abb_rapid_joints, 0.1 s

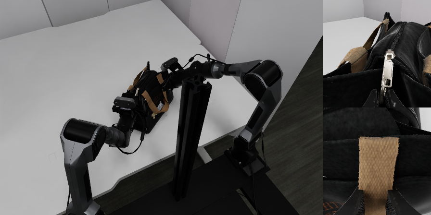R joints 12 90 -51 44 17 -43, 378 -153 154, 57 39 -72, 40 -90 -18, 18. L joints -46 109 -41 -10 -59 6, 359 -9 157, 79 -60 -14, -61 -79 -1, 5. Camera -274 186 937, 55 -28 -79, -45 -89 0
T_ROB_R: MoveAbsJ [12.3,89.9,-50.5,43.5,16.6,-42.7], vmax, fine, tool0;
T_ROB_R: g_MoveTo 17.9;
T_ROB_L: MoveAbsJ [-45.9,108.8,-40.8,-9.5,-58.8,6.3], vmax, fine, tool0;
T_ROB_L: g_MoveTo 5.0;

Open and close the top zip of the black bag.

T_ROB_R: g_MoveTo 0.0;
T_ROB_L: MoveAbsJ [-44.9,107.4,-40.4,-8.4,-57.6,5.5], vmax, fine, tool0;
T_ROB_L: g_MoveTo 0.0;
